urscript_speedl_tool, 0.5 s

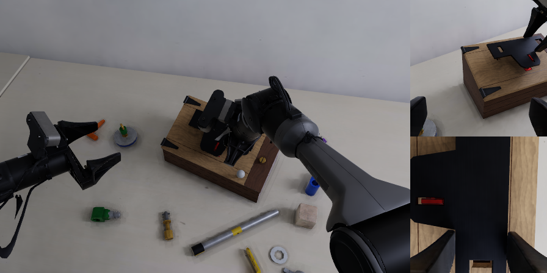R 75 561 424, -9 89 44, 45 -36 82, 44. L -209 522 375, 76 25 60, 62 0 -78, 93. Camera 697, 0 80 60, 100 0 0

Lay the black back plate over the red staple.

speedl(in_tool([-0.001, -0.001, 0.008, 0.00, 0.00, 0.00]), a=5) # right
rq_move(255) # right
speedl(in_tool([0.000, 0.000, 0.000, 0.00, 0.00, 0.00]), a=5) # left
rq_move(17) # left
